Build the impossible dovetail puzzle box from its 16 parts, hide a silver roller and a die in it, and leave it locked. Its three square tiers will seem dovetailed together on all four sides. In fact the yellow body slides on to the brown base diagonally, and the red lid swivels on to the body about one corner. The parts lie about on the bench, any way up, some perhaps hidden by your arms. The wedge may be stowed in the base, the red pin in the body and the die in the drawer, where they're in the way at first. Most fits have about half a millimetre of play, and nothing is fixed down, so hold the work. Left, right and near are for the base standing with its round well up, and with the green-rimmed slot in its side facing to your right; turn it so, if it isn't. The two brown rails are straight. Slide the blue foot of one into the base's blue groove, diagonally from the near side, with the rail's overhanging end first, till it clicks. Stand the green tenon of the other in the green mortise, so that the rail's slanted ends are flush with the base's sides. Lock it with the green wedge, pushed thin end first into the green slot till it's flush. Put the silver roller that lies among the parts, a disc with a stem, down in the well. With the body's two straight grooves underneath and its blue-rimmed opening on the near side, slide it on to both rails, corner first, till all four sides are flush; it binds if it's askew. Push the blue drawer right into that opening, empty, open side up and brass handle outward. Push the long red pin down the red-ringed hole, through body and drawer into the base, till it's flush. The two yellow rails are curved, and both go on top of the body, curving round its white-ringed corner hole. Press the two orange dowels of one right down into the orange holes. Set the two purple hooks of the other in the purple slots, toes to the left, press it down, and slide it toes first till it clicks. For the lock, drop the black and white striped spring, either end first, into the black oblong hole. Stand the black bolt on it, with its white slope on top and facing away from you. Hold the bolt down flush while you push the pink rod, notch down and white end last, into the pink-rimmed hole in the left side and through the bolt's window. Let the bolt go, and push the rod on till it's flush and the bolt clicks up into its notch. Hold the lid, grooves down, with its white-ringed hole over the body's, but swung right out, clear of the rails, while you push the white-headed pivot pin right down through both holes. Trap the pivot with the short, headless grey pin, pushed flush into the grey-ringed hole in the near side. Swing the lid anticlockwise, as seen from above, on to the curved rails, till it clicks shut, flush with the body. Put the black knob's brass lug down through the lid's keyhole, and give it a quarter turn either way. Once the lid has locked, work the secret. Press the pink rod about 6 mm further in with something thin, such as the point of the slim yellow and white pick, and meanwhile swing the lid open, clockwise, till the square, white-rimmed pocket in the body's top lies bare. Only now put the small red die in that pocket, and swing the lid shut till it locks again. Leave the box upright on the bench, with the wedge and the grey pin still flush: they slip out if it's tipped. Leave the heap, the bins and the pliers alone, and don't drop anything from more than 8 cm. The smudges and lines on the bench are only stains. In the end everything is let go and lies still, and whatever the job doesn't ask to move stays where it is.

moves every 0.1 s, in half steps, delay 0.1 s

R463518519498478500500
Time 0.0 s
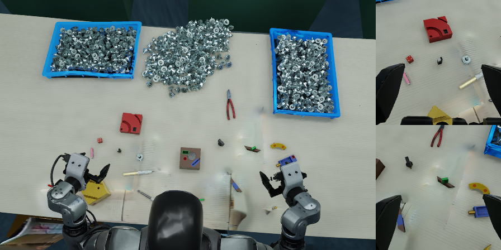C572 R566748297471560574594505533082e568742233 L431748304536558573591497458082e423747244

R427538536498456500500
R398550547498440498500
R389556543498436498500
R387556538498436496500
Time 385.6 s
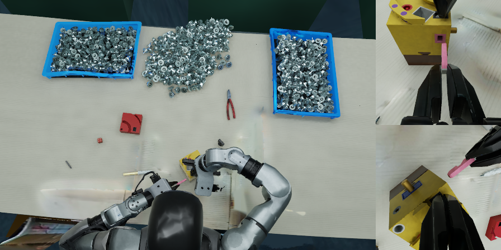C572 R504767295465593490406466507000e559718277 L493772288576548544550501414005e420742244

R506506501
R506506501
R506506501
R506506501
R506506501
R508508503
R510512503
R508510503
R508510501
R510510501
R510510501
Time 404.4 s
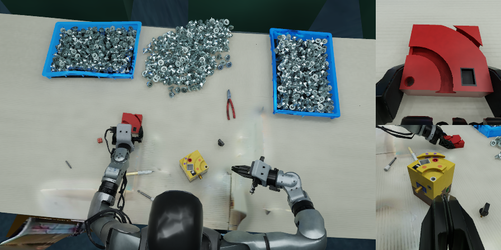C572 R535755298411534530532501595000e576712247 L449789345509549587599500490072e435753262

L500500500500500500460
L498500500500500500460
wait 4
R488492505523490490540
R479484510546480480540
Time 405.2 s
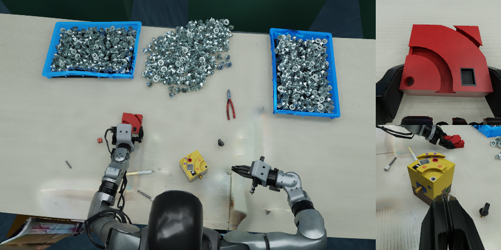C572 R535755298411534531532500595005e576712247 L449789345509549587599500489072e434752262

R469474511564472477540 L504476496
R463468511570470478540 L507452491
R462466507571470480539 L532434471498518480490
R462464505573470480524 L552432455496538458490
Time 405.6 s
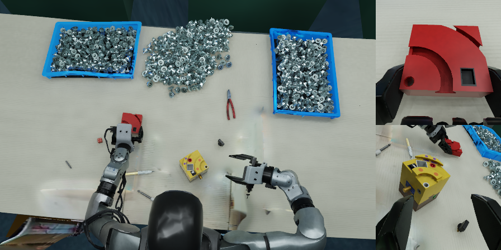C572 R531751299412536530516464592065e576712248 L449785344510550586599501488072e432751261

R462462503571468482509 L569432438493550444490
R462462501571466482500 L581428433493552438490
R464462497571466484500 L582426429495554436490
R465462495571466484500 L582426427495554436490
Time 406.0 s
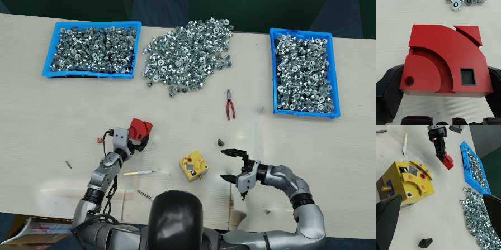C572 R525746300411535529495429570081e576712249 L460776333547546575588471462072e425747256

R465462491571466484500 L578426427493552438490
R465462489571464484500 L576428425493552440490
R467464485571464486500 L574430424491552439490
R471468484571464484500 L572432422491554439490
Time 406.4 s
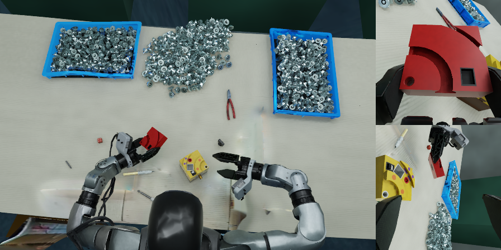C572 R520740299409533525476409533081e576712249 L474765320581525553557443440072e423745254

R475472484571462484500 L572434422489554439490
R475472486571462482500 L570436422489554441490
R481476486569462480500 L568436420489554441490
R485478485568462478500 L568438420487554441490
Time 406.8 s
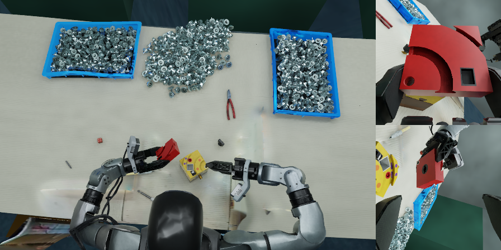C572 R516736295408535517463409483081e576713250 L488752305598492518507427432072e426747256

R489484489561468481500 L558446431488546447490
R491488493551472484500 L549454440488540455490
R494488497537480489500 L533466457491530467490
R494488501529486492500 L523472468494522474490
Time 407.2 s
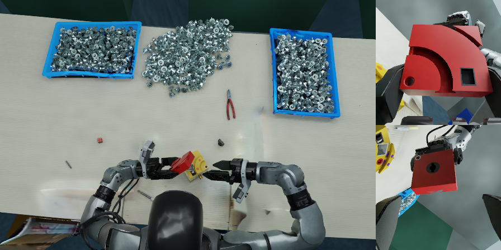C572 R515735293409540512459421454081e576713250 L497745296595468497473427437072e431751259

R496492498518490495500 L512484481495514484490
R496492500514494499500 L509488487495508488490
R496492500508496501500 L503492494497504492490
R496492500504498502500 L502492496498502494490
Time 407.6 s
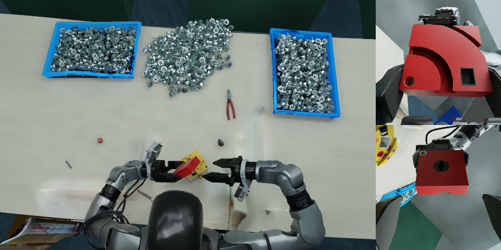C572 R515734293410543511459428444081e576714251 L499742292591461490463428441072e433752260

R496492502 L500494498
R496494502 L500494498
R496494500 L500494498
R496494500 L500494498
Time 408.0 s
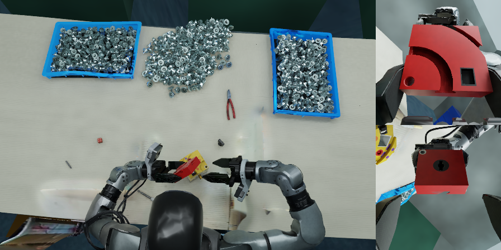C572 R514734293410543511459429443081e576713251 L499742292591461490463428441072e433752260

R496494500 L500494498
R496494500 L500494498
R496494500 L500494498
R496494500 L500496498
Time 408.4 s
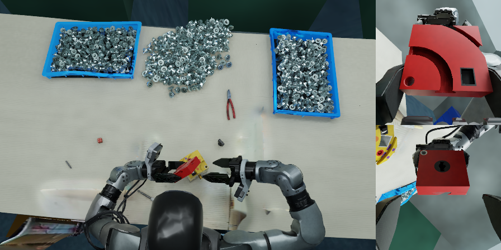C572 R515734293411543511459429443081e576713251 L499742292591460490462428442072e433752260

R496494500
R496494500
R496494500
R496494500
R496494500
R496494500
R496494500
R498496500
hold
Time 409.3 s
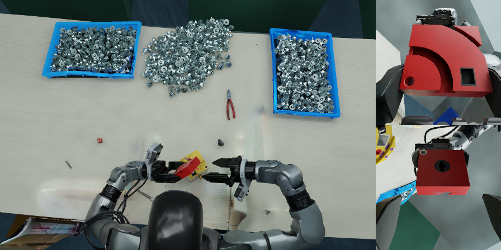C572 R514734293410543511459429443081e576714251 L499742292591459490461428442072e433753260

hold
R480504504502500502500
R462512505502502502500
R458514504
R464514501
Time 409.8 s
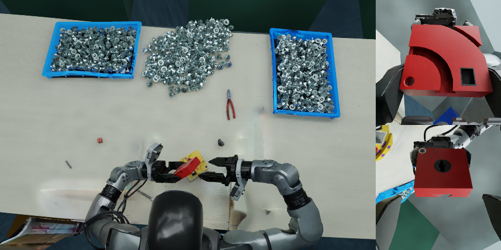C572 R511735294410542512459429443081e575716252 L499742292591459490461428442072e433753260

R476510500
R482506500
R484506499
R482506502
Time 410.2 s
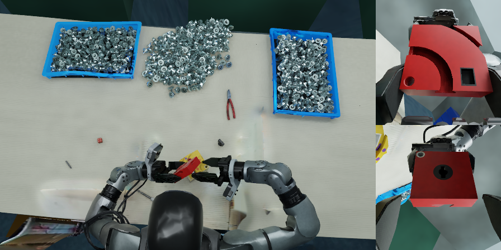C572 R507737294410542513459429443081e575718254 L499742292591459490461428442072e433753260

R476508502
R476510502
R476508500
R486506499
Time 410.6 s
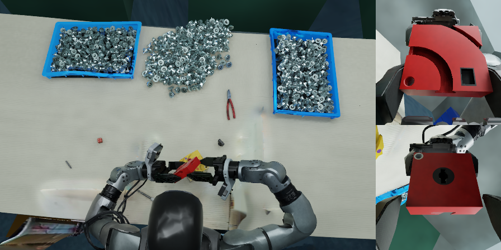C572 R503738295410542513459429443081e574720257 L499742292591459490461428442072e433753260

R486504499
R486504499
R484504499
R484504499
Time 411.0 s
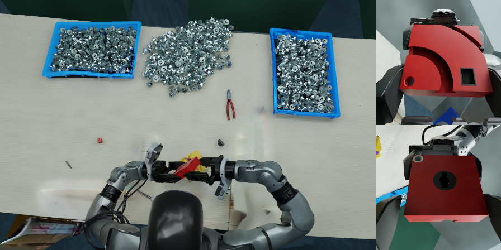C572 R501739295410542513459429443081e573721258 L499742292591459490461428442072e433753260

R484504499
R488502499
R492502497
R496500496
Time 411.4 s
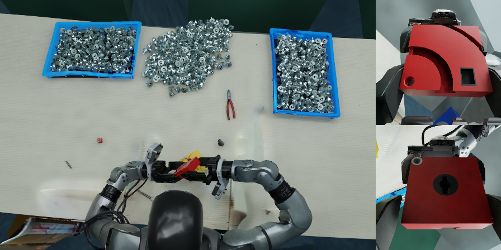C572 R499740295410542513459429443081e572722259 L499742292591459490461428442072e433753260

R496498498
hold
hold
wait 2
R498500498502500502460
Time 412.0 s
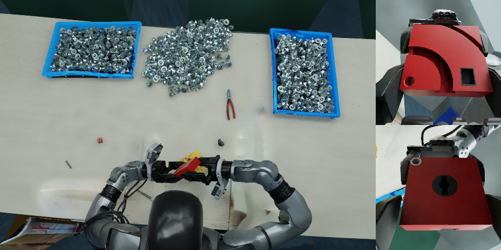C572 R499740295410542513459429443081e572722259 L499742292591459490461428442072e433753260

R498500498500500502460
R500500500502500500460
R500498500502500500460
R500498500502500500460
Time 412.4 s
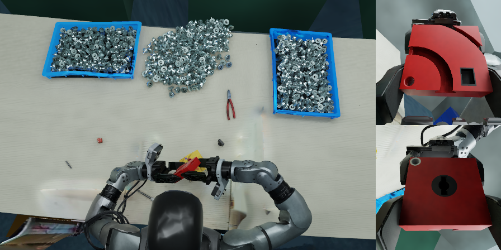C572 R499740295410542513459428443072e572723259 L499742292591459490461428442072e433753260

hold
hold
hold
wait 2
L502500500500500500514
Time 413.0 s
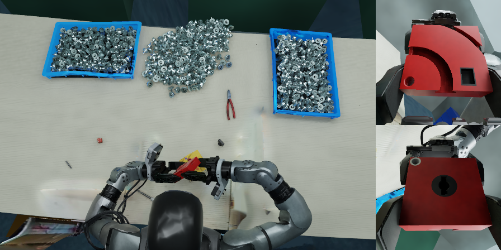C572 R499740295410541513459429443072e572723259 L499742292591459490461428442072e433753260

L502500500500500500510
L500500500500500500509
hold
hold
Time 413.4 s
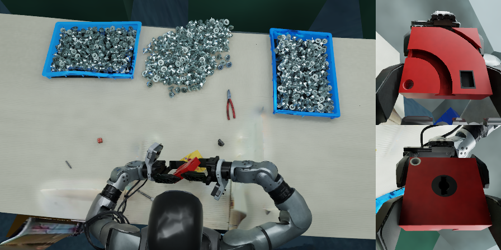C572 R499740295410542513459429443072e572723259 L499741292590458490460429442081e433753260

L500504500
L500504500
L482514504
L462522505
L468522507
L468524505
L470522505
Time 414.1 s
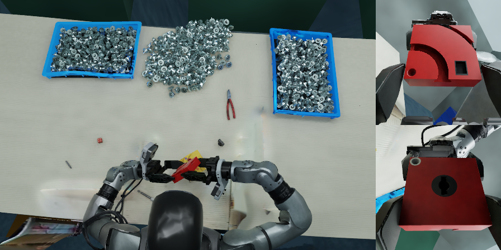C572 R499740295410541513459429443072e572723259 L495743293590457489459430442081e432751260

L466526505
L478518504
L480518504
L482516502
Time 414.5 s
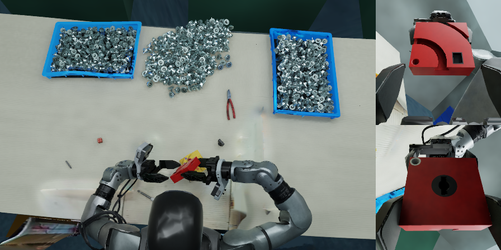C572 R499740295410541513459429443072e572723259 L490745293590457489459430442081e431751260

L480518504
L484516501
L484516501497500506500
L486516501
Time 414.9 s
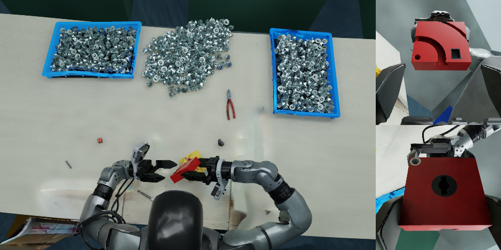C572 R499740295410541513459429443072e572723259 L488746294590457489459430441081e430750260

L486516501
L490514501
L494512501
L496510500
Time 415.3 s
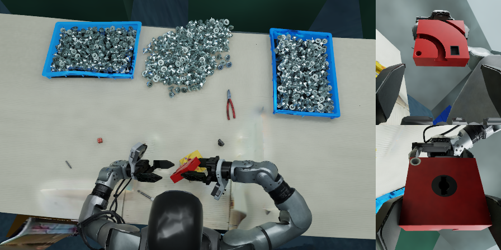C572 R499740295410541513459429443072e572723259 L486747294590457489460429442081e429749260

L498508500
L498508500
L498508500
L498508500
L498508500
L498508500
L500508500
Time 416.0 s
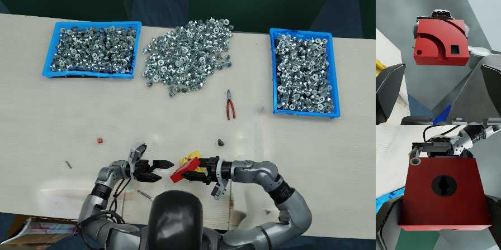C572 R499740295410541513459429443072e572723259 L485747294590458490460429442081e429749260

L500506500
hold
hold
hold
